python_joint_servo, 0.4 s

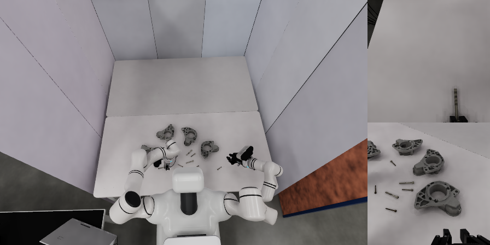R joints -4 110 -62 -98 -116 -88 119, 321 -272 144, 48 47 -74, 67 -74 -4, 20. L joints -65 -114 142 46 121 77 23, 311 140 11, -4 20 -98, 98 20 0, 8. Camera -110 17 1386, 48 -1 -88, -3 -100 -1
right.servo_j([-0.065, 1.914, -1.085, -1.712, -2.028, -1.538, 2.084])
right.gripper.move(0.020)
left.servo_j([-1.134, -1.989, 2.476, 0.809, 2.119, 1.346, 0.403])
left.gripper.move(0.008)

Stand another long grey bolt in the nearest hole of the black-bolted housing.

left.servo_j([-1.157, -1.992, 2.413, 0.725, 2.082, 1.368, 0.266])
left.gripper.move(0.000)
